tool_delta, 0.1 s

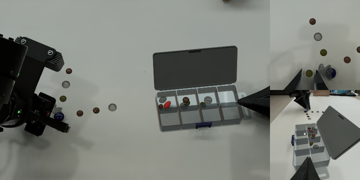R 180 665 351, -97 23 8, 8 0 100, 0. L -153 682 348, 21 88 42, 90 -1 -44, 21. Camera 695, 0 87 49, 100 0 0

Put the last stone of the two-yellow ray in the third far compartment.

R487497500501493501500 L497500502501499500483
